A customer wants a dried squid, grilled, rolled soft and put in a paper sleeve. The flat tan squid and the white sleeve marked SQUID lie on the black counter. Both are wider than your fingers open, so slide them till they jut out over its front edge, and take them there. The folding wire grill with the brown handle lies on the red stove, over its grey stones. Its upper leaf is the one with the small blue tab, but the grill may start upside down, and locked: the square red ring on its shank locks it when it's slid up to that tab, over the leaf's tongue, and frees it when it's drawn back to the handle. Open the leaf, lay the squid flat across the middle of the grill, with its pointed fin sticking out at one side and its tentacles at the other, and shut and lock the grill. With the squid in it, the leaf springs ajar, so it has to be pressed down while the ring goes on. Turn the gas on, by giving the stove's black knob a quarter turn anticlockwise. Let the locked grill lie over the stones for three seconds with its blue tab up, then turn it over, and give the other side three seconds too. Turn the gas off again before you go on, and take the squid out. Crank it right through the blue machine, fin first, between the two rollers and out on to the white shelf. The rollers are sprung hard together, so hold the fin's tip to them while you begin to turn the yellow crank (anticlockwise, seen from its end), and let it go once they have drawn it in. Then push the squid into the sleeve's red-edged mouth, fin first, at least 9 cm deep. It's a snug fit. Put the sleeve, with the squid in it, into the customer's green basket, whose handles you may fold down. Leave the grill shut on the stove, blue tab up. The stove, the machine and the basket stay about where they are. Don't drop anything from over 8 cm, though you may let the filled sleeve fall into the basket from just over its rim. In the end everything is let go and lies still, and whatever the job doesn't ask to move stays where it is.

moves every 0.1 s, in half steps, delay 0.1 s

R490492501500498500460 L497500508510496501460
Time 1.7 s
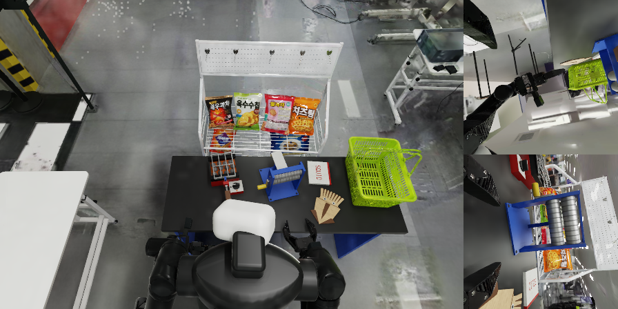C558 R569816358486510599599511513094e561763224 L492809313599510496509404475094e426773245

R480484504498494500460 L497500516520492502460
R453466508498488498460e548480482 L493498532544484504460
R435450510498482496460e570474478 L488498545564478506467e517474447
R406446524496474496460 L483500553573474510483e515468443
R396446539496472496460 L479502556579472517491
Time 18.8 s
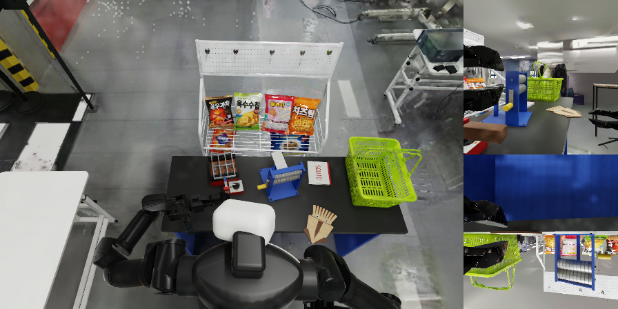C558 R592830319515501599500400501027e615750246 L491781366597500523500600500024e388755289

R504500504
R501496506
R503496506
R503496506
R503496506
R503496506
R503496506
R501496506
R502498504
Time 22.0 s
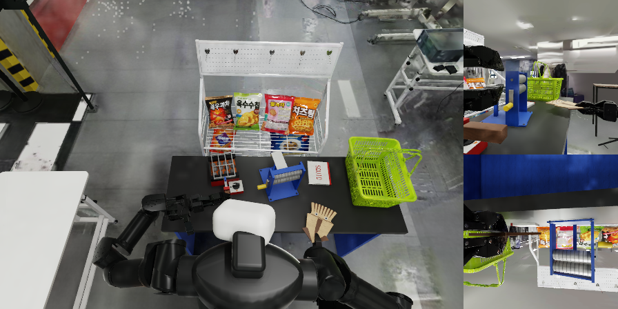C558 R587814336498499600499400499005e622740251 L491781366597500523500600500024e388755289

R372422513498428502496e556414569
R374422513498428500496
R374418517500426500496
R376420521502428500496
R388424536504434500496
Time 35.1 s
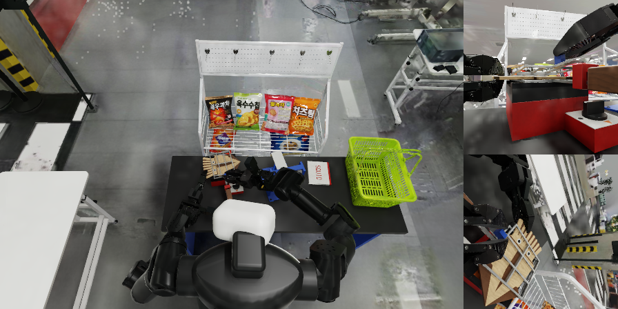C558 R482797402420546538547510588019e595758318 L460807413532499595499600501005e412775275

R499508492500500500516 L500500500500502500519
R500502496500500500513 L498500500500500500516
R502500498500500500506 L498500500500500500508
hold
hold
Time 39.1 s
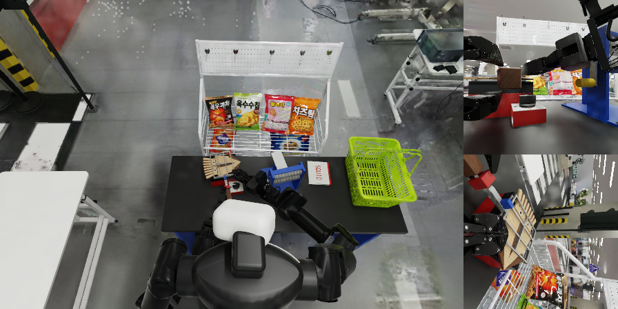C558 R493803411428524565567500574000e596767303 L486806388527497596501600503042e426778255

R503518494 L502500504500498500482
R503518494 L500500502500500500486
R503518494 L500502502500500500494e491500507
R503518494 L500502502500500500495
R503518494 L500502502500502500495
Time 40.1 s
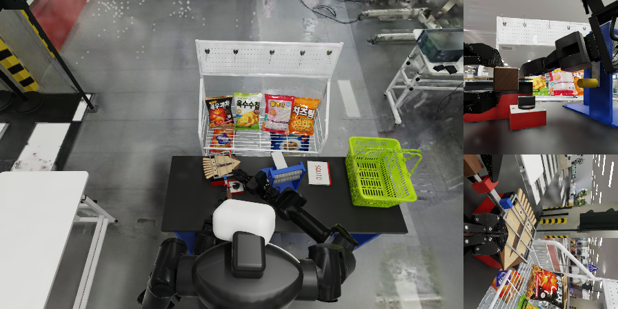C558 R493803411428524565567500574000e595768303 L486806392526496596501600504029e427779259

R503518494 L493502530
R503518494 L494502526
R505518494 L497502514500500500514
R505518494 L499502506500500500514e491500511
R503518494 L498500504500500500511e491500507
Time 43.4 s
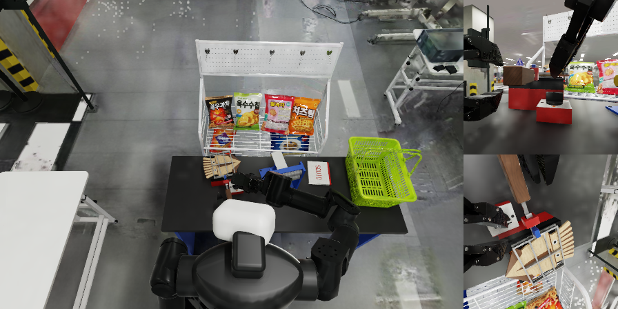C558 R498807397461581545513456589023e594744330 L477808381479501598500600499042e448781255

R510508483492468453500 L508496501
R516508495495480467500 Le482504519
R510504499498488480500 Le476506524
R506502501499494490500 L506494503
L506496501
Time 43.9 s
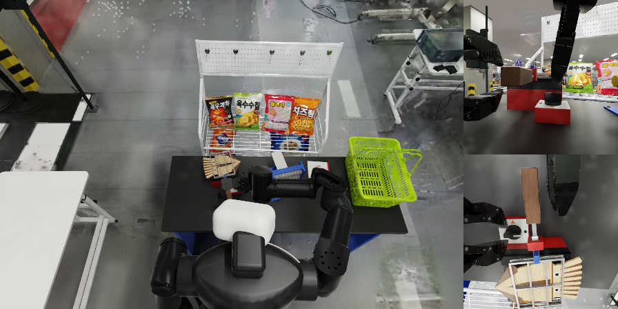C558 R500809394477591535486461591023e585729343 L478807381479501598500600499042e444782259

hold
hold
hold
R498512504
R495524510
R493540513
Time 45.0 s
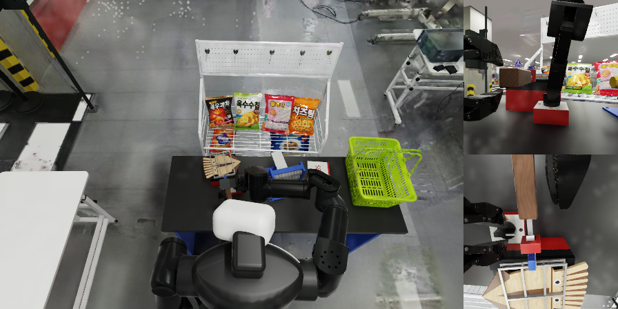C558 R497818398477591535486461591021e580732343 L478807381479500598500600500042e444782260

R500502498500500500490
R500500500500500500495
R500500500500500500495
R500500500500500500495
R500500500502490496505
R500500500505480492500
R502500500511458485500
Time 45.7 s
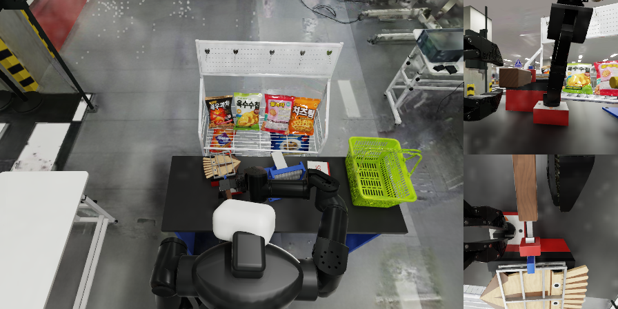C558 R497819398477591535479460589016e580728344 L478807381479500598500600500042e444782260

R502500500518438477500
R504500500521426472500
R504500502521422468500
R506500505523420466500
R506500505523420468500
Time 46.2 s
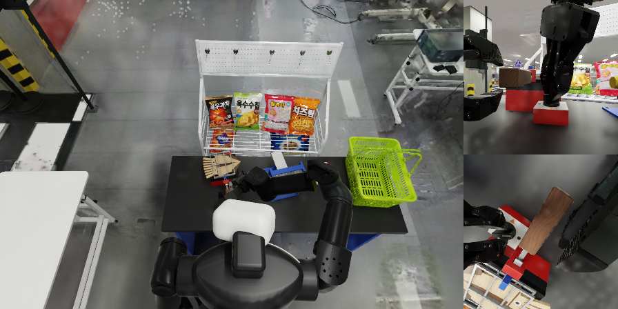C558 R497819397476591535421461547016e580714347 L478807381479500598500600500042e444782260

R506500505523424470500e483458507
R505500506521426470500e482468504
R503500506516440475500
R501498506514452481500
R501498506511466487500
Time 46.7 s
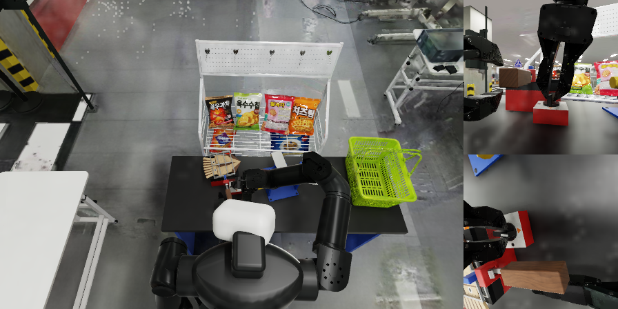C558 R497819398476591535403481485014e575704349 L478807381479500598500600500042e444782260

R500498504507478491500e498500500
R500498504502490496514e506508499
R498498504500500502508
R498498502500502502505
hold
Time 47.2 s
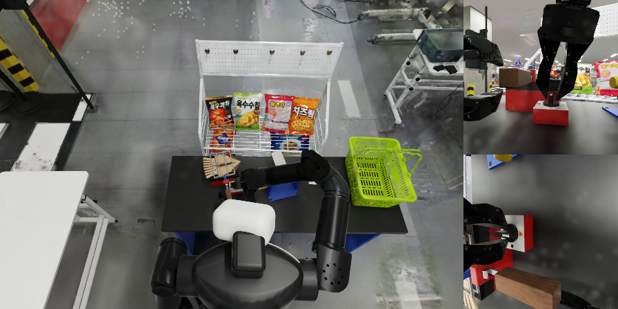C558 R498819398477591535404485475021e575702349 L478807381479500598500600500042e444782260

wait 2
R501488494
R505478488
R512450483
R518430477
R540428475500502502500e573468472
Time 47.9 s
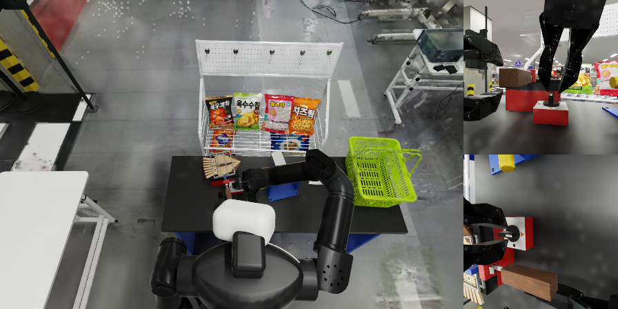C558 R500811395477591535404485476021e581699347 L478807381479500598500600500042e444782260

R561438471500506504500e590476464
R562456475500508504500
R552464480500506504500
R539478487
R525486492
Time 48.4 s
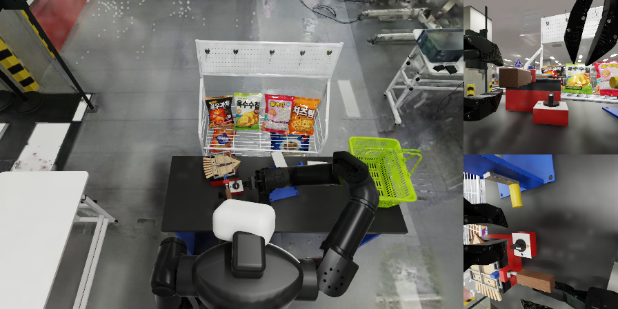C558 R514800389476590536403482481021e596693340 L478807381479500598500600500042e444782260

R510494495
R504498498
hold
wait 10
L512500503
L524500506
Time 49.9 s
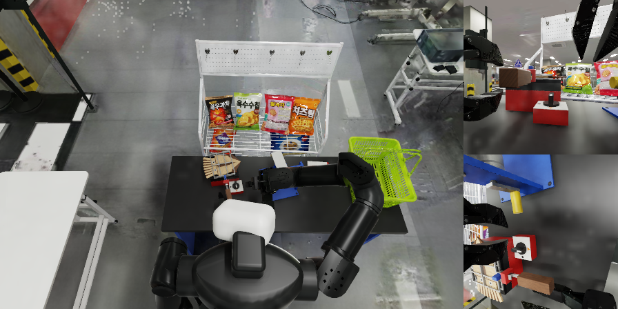C558 R515799389476590536403482481021e598692338 L479807381479500598500600500042e445782261

L539500511
L545500514e520508542
L539500513e512508543
L533494513
L516500505502502500460
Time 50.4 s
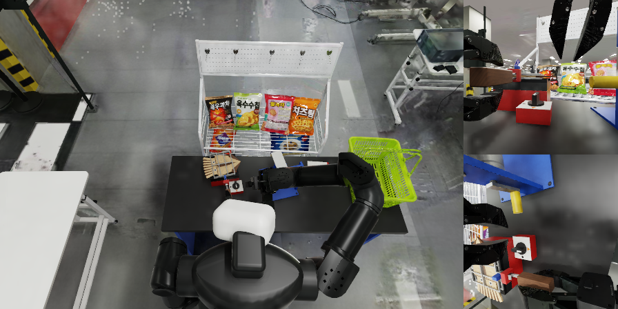C558 R515799389476590536403482481021e598692338 L488807384479500598500600500042e449783267

L506500501500502500460
L498502500500500500467
L498502500500500500476
L498502500500500500476
L498502500500500500476
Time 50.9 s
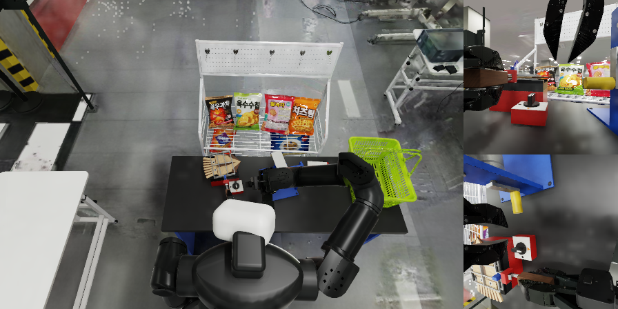C558 R515799389476590536403482481021e598692338 L489807384480500598500600500024e450783267

L496488500506502503490
L496474500512504503490
L492440499524508502490
L492418501532512499490e443500513
L486396503539518491490e420498515
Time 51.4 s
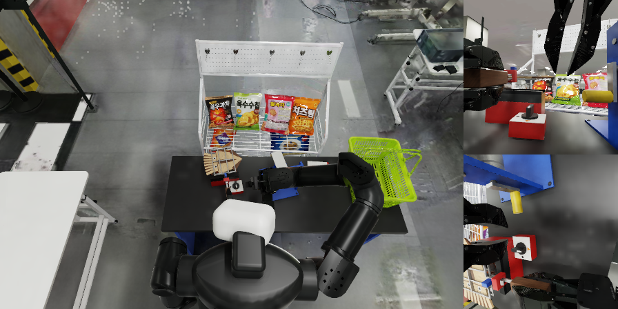C558 R515799389476590536403482481021e598692338 L488798384485486598500599515024e443783267

L490378503543526486490
L484362503546532476490
L478360502545536468490
L474350500544542460490
L476348502542550455490
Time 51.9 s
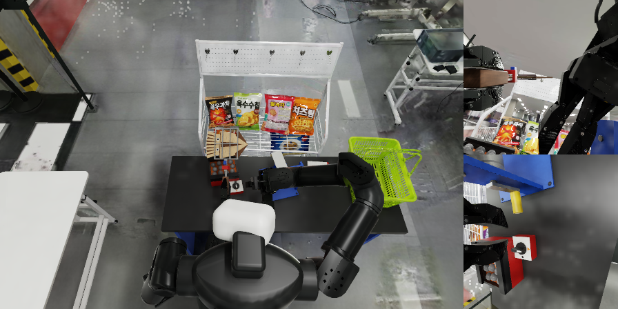C558 R515799389476590536403482481021e598692338 L486764384507450586536582545024e421779273

L474350504538556451490
L476356504533562449490
L478368502527566448490
L478382502521570448490
L482404504512572449490
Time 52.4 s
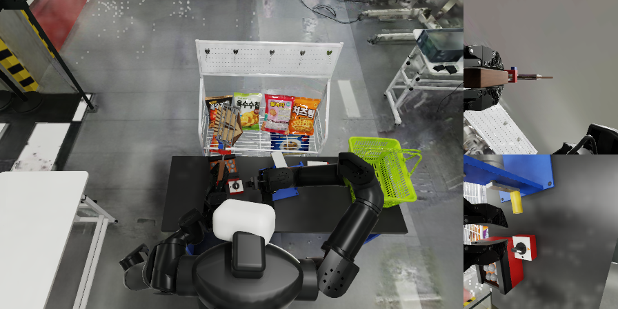C558 R515799389476590536403482481021e598692338 L482730383519424562590538519024e405770289

L486418505506572450490
L494448503498572454490
L496466502494572455490e534502553
L502498500486568459490e531504539
L504516498479564460490
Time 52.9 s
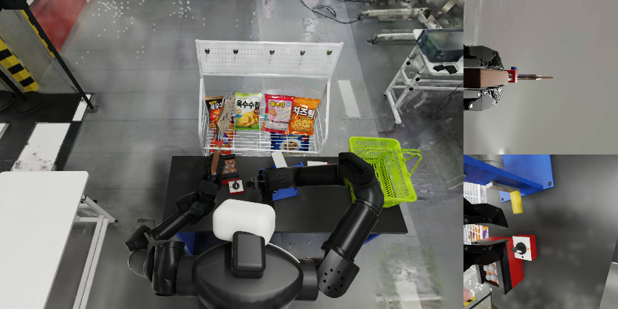C558 R515799389476590536403482481021e598692338 L479718384520417552589493455024e408768305

L512544497475558464490
L512560497471554463490
L518586496463546463490
L521598492461540464490e521520484
L525616490459532464490e527542442
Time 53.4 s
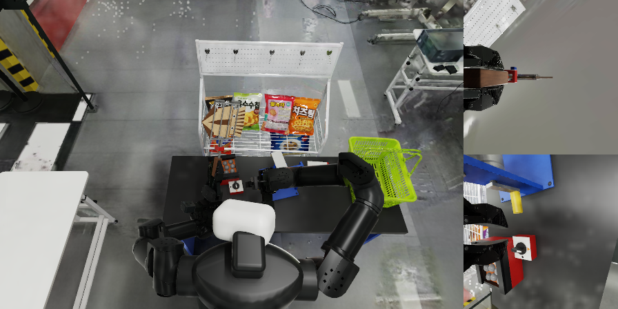C558 R515799389476590536403482481021e598692338 L481735384518427566553451431024e414769308

L513634489452524458490
L515650487448516455490
L517648485450508455490e545548404
L517642487452500458490e558548385
L501638492453490462490
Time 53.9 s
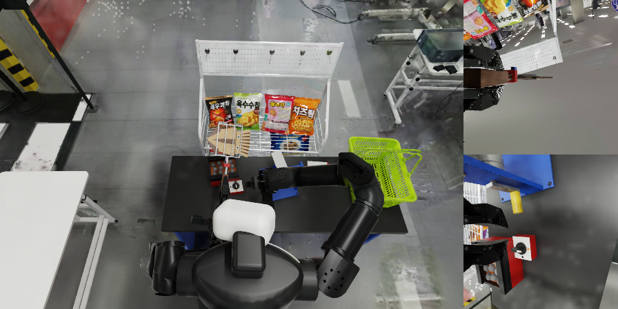C558 R515799389476590536403482481021e598692338 L486773383506458591518411458024e425779292

L498624496458486470490
L505614494462484475490e571518428
L504594496468484481490e568512438
L499588494469484487490
L496554498480490494490
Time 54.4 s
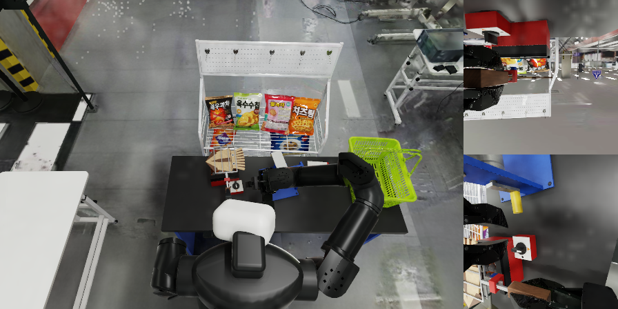C558 R515799389476590536403482481021e598692338 L487803382488493599501400493024e439784275

L500528498488494499490
L498510500494496499490
L502500502e509500487
L498500502498500500522e505500486
L494502497498498500522
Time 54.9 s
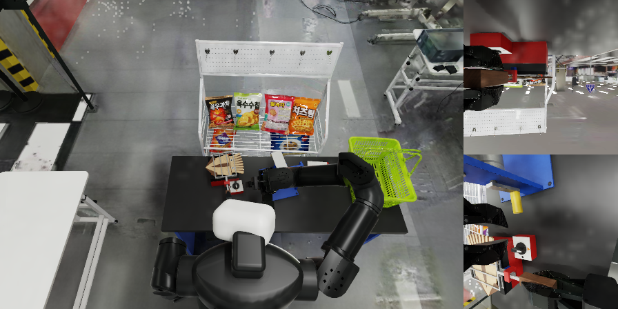C558 R515799389476590536403482481021e598692338 L488807382486500599500400500025e444784274

L496502498500498500520
L498502498500500500509
hold
L496502498
L496502498
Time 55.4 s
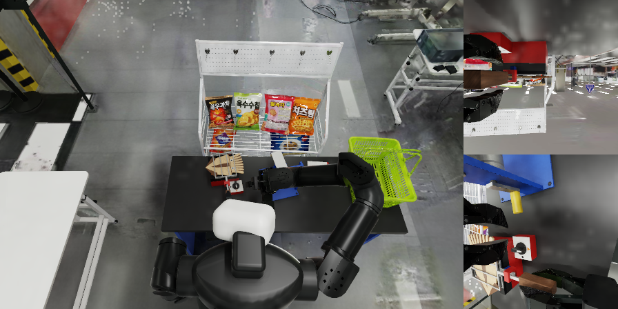C558 R515799389476590536403482481021e597692339 L487807382485500599500400500044e444784273

L496502498
L496502500
L496502500
L496502498
L496502498
L496502498
L496502498
L496502500
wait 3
R492506505
R481512508
R457528514
R438538519500498500500
R438538519500496498500
R446532517
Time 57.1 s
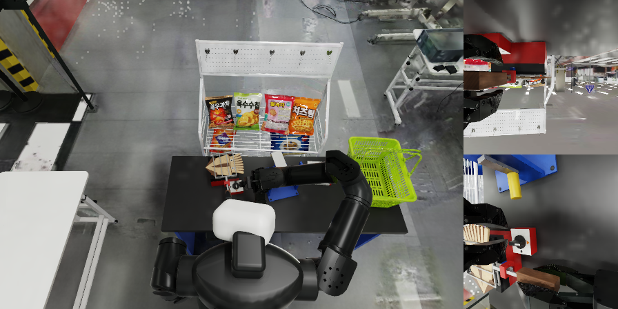C558 R505806392477590536404483480021e589696344 L487807382485500599500400500044e444784273

R463522513
R475516508500498500500
R488506505
R494502499e502512500
R496500500e504510500
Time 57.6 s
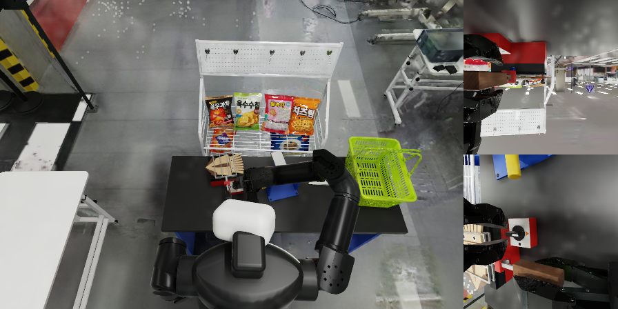C558 R500809394477590536404484478021e582699347 L487807382485500599500400500044e444784273

hold
hold
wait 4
R498512504
R495524508
R493540511
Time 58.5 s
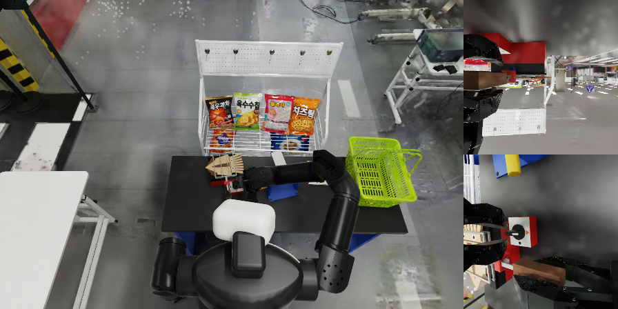C558 R499811395476590536404483479021e581702347 L487807382485500599500400500044e444784273

R495550516
R495542514
R497530510
R497514506500500500489e500520500
R502506500498500500489e506514499
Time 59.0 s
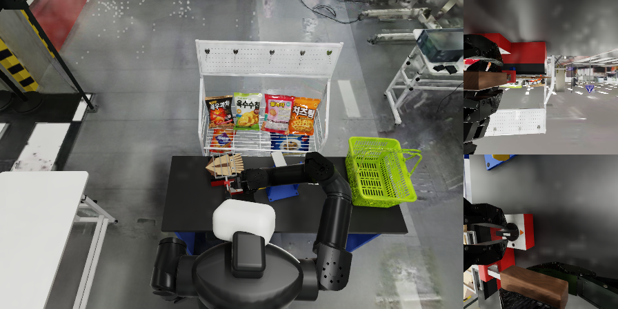C558 R498819398477591536404484478019e577707348 L487807382485500599500400500044e444784273

R500500500500500502491
hold
hold
hold
R502500502500500500507
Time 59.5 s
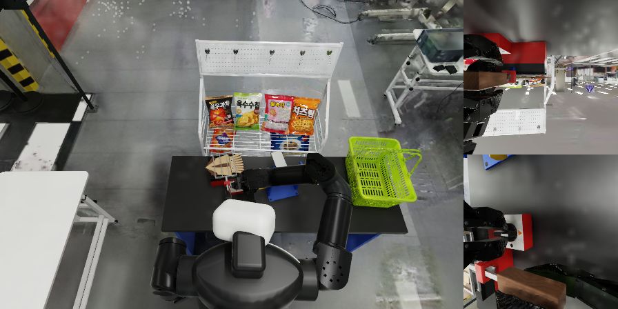C558 R498819398476591535404483478014e578709348 L487807382485500599500400500044e444784273

R502500502498510502500
R500500502495518506500
R500500502491534513500
R500500500486548519500
R500500500484560525500
R500500498484568527500
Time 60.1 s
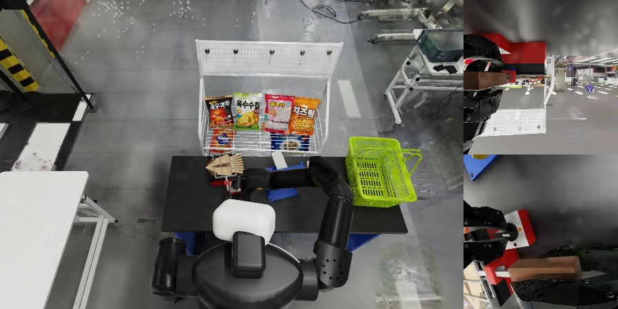C558 R498819398477591535406470515015e582716346 L487807382485500599500400500044e444784273

R498500498481570528500e524570480
R498502496481570528500e516574477
R496502496481572530500
R496502496479572528500
R494502495482566527500
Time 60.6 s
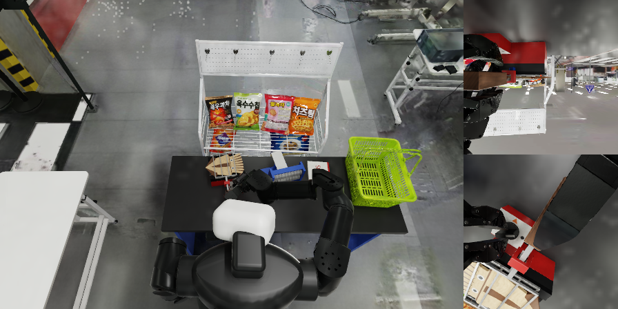C558 R498819399477591536446458573016e585731342 L487807382485500599500400500044e444784273

R492502495484562527500
R492502495486550523500
R492502495488540519500
R492502495493526511500
R492502497495516508500
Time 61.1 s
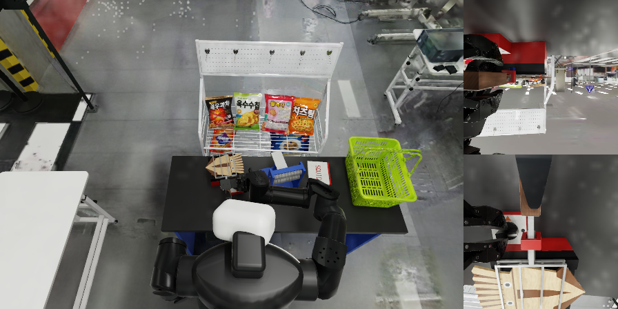C558 R498819399477591536489461592016e581743338 L487807382485500599500400500044e444784273

R492502497495508506514
R492500497498502502506
R494500497
R496500498
hold
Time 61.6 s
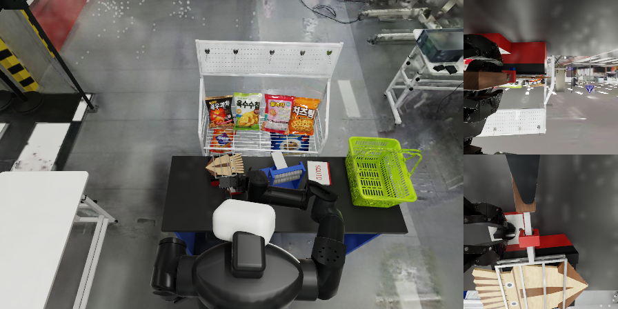C558 R498819398477591535494462592023e580744337 L487807382485500599500400500044e444784273

hold
R503488494
R505474488
R514446479502502504478
R521426472503506510478
R524430474513524539485
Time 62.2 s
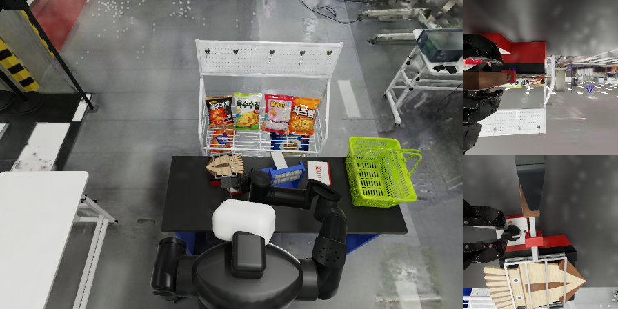C558 R501810394475590537497461592002e586748330 L487807382485500599500400500044e444784273

R526446476519540564500
R539472463507542579500
R535470467504538587500
R548474474501538584500e515584258
R550478474497534582500e487552280
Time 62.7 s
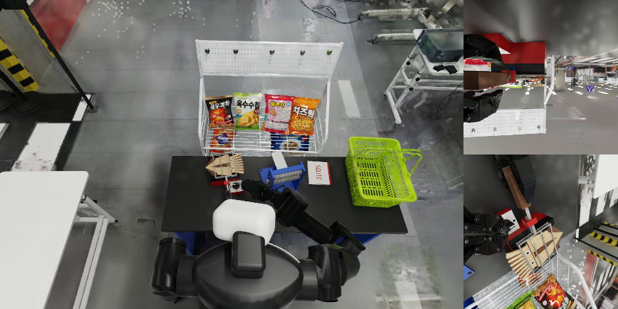C558 R506796389440553559552469580000e598768294 L487807382485500599500400500044e444784273

R546486480494524568500
R541494486493516554500
R527496492495508536500
R518502496496506522500
R508498501499504510500
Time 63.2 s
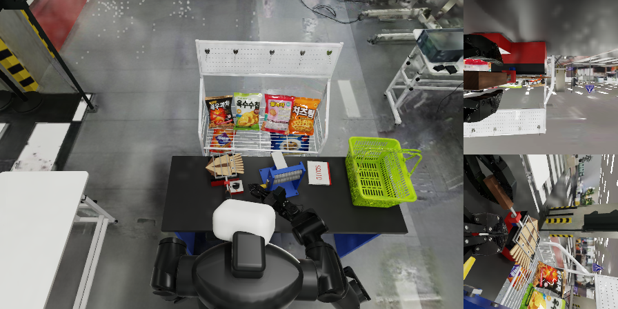C558 R513792386430526566568499573000e595773264 L487807382485500599500400500044e444784273

hold
hold
hold
L506502503
L509504507500502500500
L507502507500502500460
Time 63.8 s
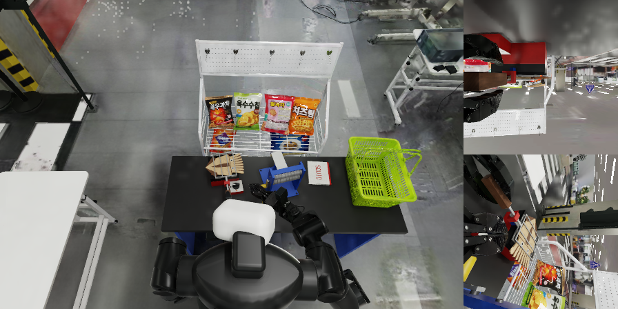C558 R513792386430526566569500573000e594774263 L488807382486500599500400500044e444784273

L502498502500500500460
L500500500500500500464
L500502500500500500477
L500502500500500500476
L500502500500500500476
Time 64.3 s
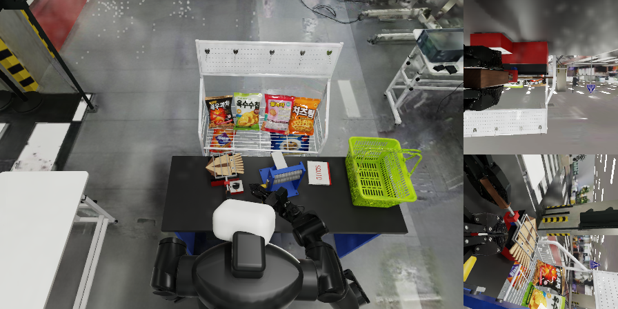C558 R513792386430526566569500573000e594774263 L488807383486500599500400499024e443784273

L500486500506502501490
L498472500512504503490
L494442501524508506490
L496416502531512509490
L492394501537512517490
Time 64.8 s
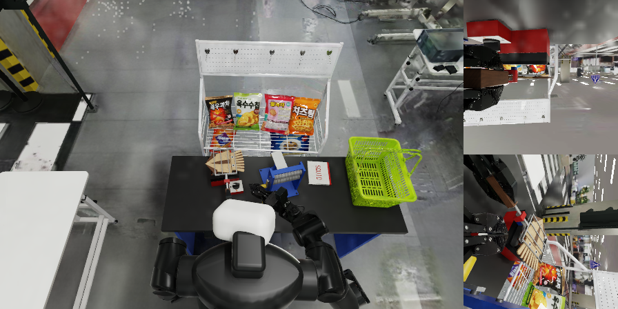C558 R513792386430526566569500573000e594774263 L487798383492486599503401486024e438783274

L492376503540514522490e449492510
L490362505546512528490e447490513
L484360503545508532490
L484354505547504534490
L486346503551500537490
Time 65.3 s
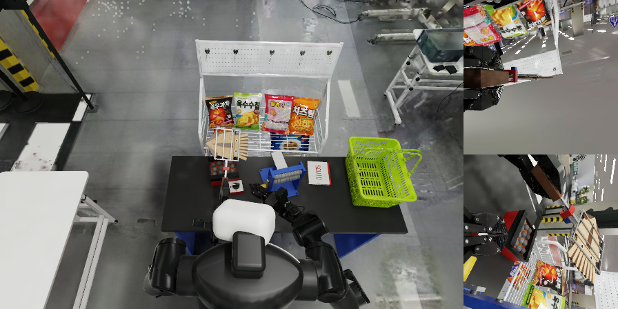C558 R513792386430526566569500573000e594774263 L485764384510450586525418449024e425781280

L486354501551492539490e469488533
L482358502551484537490e481490528
L478376504547472536490
L482386502547466538490
L484404501543458538490
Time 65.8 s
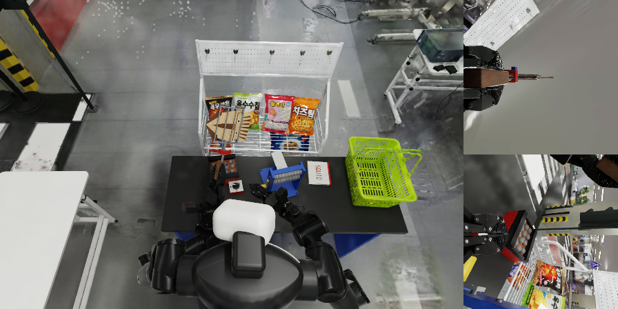C558 R513792386430526566569500573000e594774263 L482730383522424561559461429024e420779288

L484420503539450536490e530510507
L488446503531442535490e546518484
L484466503525434534490
L486496503519430540490
L486512501516428542490
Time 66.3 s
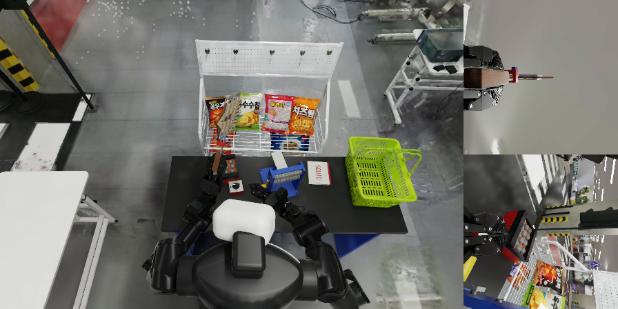C558 R513792386430526566569500573000e594774263 L481719384524417551594507468024e428781284

L490540499508424545490
L492556497502422546490
L496580496496424548490e524496404
L499592494490426549490e516488405
L509608487483432553490
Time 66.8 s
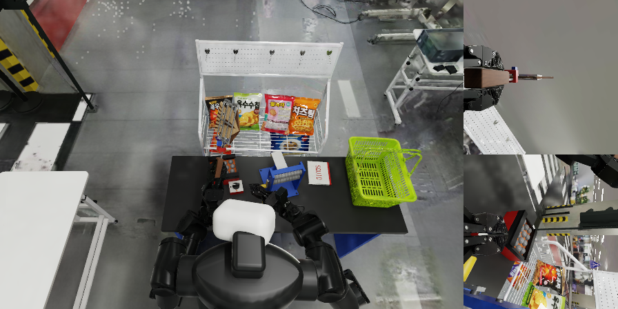C558 R513792386430526566569500573000e594774263 L481737385520429567578553533024e439782264

L511618487477436552490
L513630491470442550490e545476422
L515632489468446545490e541478445
L525630486464456539490
L525632490459462533490
